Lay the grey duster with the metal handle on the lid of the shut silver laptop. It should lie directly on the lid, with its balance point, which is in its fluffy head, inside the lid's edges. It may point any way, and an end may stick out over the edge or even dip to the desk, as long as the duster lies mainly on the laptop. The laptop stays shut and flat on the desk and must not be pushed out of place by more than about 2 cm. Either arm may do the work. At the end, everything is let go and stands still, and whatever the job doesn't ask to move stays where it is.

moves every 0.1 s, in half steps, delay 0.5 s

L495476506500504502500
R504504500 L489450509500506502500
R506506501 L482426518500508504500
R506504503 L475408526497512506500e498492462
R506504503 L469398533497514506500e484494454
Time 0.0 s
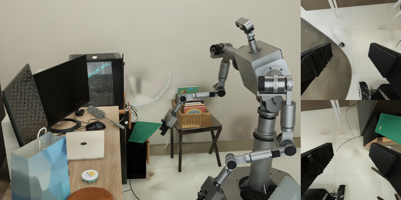C520 R524768803450587498493498600072e631692815 L562776589449586495491500600072e668690598 E500536

R506506503 L466394537497514506500
R504504500 L461394544499514506500
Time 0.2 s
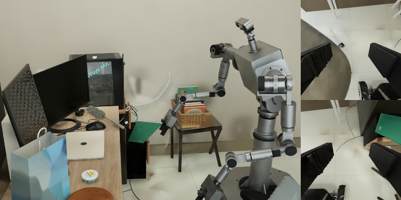C520 R524768803450587498493498600072e631692815 L561770591449586497493500600072e669690597 E500536

R502502500 L457394546499514506500
L453396550499514506500
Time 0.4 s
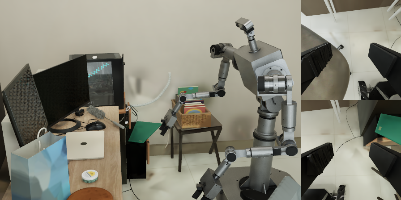C520 R523768803450587498493498600072e631692815 L558760594447585498497500600072e669689594 E500536

L450398553499514508500
L446400555499520510500
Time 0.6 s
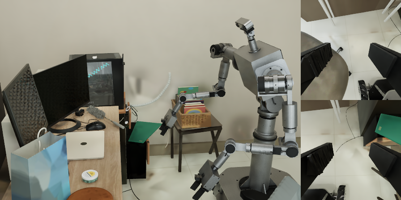C520 R524768803450587498493498600072e631692815 L555749598446584500502501600072e666689591 E500536

L446402559499526512500e413498487
L444404559499524512500
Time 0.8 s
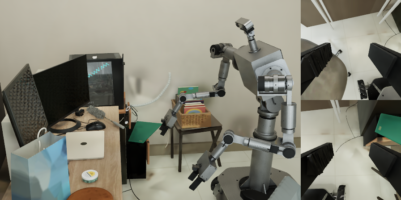C520 R524768803450587498493498600072e631692815 L552740602445583503506500600072e663690590 E500536

L442408560499524512500
L439410564499524512500
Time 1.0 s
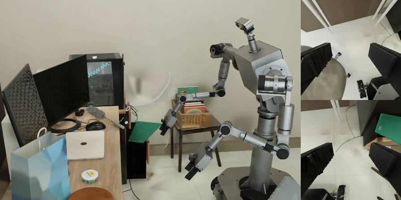C520 R524768803450587498493498600072e631692815 L546726609443582506512501599072e653691590 E500536

L439412566499524512500
L439412566499522510500
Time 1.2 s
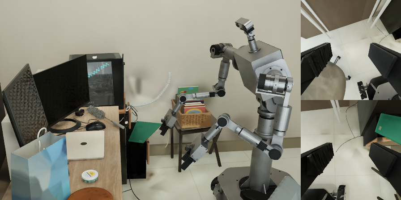C520 R524768803450587498493498600072e631692815 L541716616440579512522501598072e644691589 E500536

L439414566499518508500
L446424559499516508500
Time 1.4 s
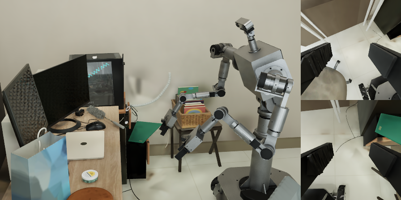C520 R524768803450587498493498600072e631692815 L536709621439578516528502596072e636691589 E500536

L453434550499514508500
L464452535499510506500
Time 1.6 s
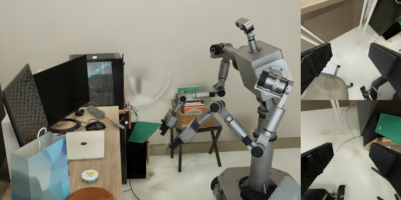C520 R524768803450587498493498600072e631692815 L529697630437574524539504592072e622688591 E500536

L476466524500506504500
L487484511e484492515
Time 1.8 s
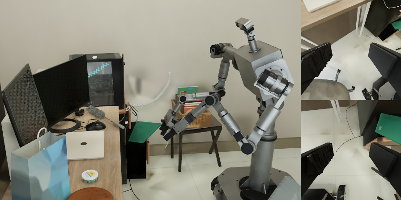C520 R524768803450587498493498600072e631692815 L522688638437573528546505589072e612685594 E500536

L496496500
hold
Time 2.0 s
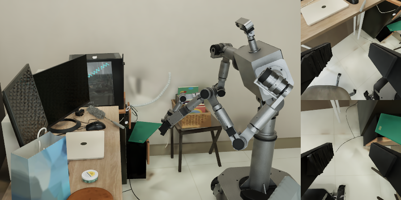C520 R524768803450587498493498600072e631692815 L518681643437571532551507586072e604681597 E500536

L498502498
L496502498
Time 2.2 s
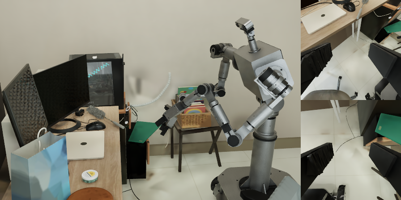C520 R524768803450587498493498600072e631692815 L515677646437570533553507585072e600679599 E500536

L498502496
hold
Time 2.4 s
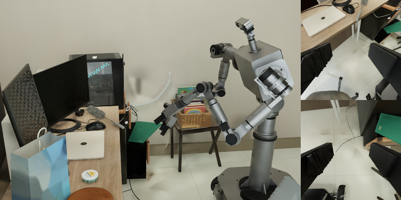C520 R524768803450587498493498600072e631692815 L514676647437570533553508584072e599678599 E500536

hold
B505500496
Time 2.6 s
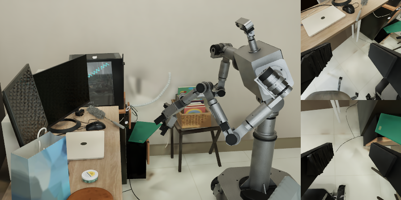C520 R524768803450587498493498600072e631692815 L514676647437570533553508584072e599678600 E500536

B510500491
B515499487
B518499485
B518499484
B518498483
B518498483
B518498483
